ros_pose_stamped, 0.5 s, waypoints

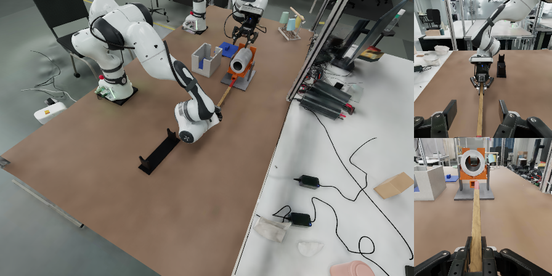R 612 -420 81, 1 94 -35, 100 -1 1, 17. L 596 -137 332, 2 -93 -37, -100 -2 0, 66. Camera 854 -1140 861, -21 54 -82, 89 45 7
right_pose: {position: {x: 0.6120, y: -0.4201, z: 0.0811}, orientation: {x: -0.579, y: -0.581, z: -0.408, w: 0.400}}
right_gripper: {position: 0.0168}
left_pose: {position: {x: 0.5957, y: -0.1369, z: 0.3321}, orientation: {x: 0.592, y: -0.580, z: 0.400, w: 0.391}}
left_gripper: {position: 0.0660}

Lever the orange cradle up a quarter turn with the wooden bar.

right_pose: {position: {x: 0.6057, y: -0.4097, z: 0.0795}, orientation: {x: -0.573, y: -0.593, z: -0.398, w: 0.402}}
right_gripper: {position: 0.0004}
left_gripper: {position: 0.0665}
